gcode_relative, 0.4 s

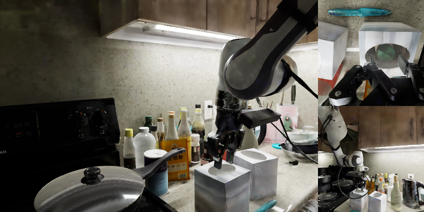R 502 8 150, 13 -2 -99, -1 100 -2, 51. Camera 140 489 396, 81 -57 -13, -58 -82 -3

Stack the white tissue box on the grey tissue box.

G91 G1 X10.2 Y-69.8 Z35.2 A-1.2 B5.3 C-9.9 S51.2
